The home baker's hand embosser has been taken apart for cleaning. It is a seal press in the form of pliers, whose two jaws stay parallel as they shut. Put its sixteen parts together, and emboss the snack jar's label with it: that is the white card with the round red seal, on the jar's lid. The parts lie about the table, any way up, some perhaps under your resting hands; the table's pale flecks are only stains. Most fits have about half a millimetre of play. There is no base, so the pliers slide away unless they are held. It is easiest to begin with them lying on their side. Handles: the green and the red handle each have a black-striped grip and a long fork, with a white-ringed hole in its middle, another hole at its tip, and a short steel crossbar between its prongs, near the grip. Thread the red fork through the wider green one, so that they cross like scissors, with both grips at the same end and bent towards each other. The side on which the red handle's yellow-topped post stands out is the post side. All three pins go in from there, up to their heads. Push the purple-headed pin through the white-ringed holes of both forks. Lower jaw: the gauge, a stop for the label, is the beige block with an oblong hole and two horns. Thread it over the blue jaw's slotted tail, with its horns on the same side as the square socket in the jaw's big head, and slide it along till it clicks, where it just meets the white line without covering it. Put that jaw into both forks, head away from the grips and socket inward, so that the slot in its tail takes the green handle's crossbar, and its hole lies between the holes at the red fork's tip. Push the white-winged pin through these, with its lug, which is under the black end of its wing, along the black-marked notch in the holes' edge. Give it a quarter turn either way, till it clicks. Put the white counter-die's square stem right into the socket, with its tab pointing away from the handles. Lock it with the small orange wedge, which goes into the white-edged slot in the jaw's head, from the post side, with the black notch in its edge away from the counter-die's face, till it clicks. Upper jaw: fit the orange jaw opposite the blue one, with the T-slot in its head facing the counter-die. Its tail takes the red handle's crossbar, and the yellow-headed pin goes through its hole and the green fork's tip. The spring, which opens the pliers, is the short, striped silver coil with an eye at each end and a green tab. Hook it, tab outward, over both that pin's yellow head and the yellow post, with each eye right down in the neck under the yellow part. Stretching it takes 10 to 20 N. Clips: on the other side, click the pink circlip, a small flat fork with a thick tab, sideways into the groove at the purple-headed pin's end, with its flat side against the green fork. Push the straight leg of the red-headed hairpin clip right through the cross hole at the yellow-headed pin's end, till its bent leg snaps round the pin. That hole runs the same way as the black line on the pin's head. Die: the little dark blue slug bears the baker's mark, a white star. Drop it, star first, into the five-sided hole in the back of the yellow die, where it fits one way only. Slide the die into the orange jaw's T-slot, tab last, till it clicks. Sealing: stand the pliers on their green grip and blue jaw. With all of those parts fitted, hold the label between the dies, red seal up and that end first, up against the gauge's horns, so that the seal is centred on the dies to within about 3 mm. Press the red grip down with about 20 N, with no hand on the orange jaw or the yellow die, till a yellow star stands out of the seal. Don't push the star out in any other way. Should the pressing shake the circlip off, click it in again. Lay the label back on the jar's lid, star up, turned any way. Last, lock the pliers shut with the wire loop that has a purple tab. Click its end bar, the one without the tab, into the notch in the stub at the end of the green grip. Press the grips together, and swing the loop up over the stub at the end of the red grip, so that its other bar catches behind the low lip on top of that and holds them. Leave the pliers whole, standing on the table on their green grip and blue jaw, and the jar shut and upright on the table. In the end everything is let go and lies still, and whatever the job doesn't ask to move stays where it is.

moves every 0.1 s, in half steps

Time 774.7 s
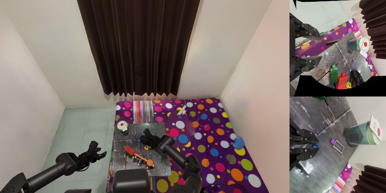C549 R499831405444570543561500579015e579751311 L424797359531577556587500451051e358706265

hold
R502502498
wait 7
R504476498502496496490
R508450495503494492490
R510452499509486485490
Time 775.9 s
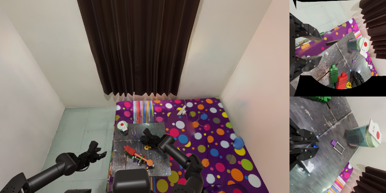C549 R500826403446573542558496582015e581748311 L424797359531577556587500451051e358706265

R512470497512478479490
R519490488511472471490
R521496486513470467490
R525494486517466462490
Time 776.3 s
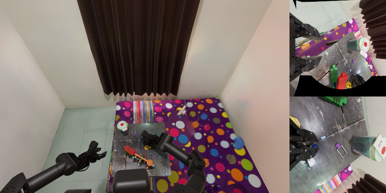C549 R505825400455580538537478590015e584742314 L424797359531577556587500451051e358706265

R524496482516462460490
R526496481516460458490
R528496481518460458490
R528494481518460458490
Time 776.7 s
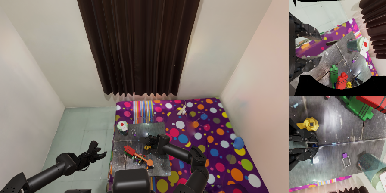C549 R511825396470587538500460592015e586735317 L424797359531577556587500451051e358706265

R530498479516460456490
R528496479518460456490
R530496479518460458490e505472510
R530498479516460458490e503472510
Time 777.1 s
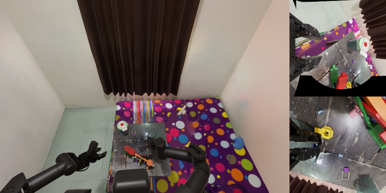C549 R517824392486589543461455580015e587728320 L424797359531577556587500451051e358706265

R532500479516460456490
R528498479516460456490
R526498479516460458490
R528498479516460456490
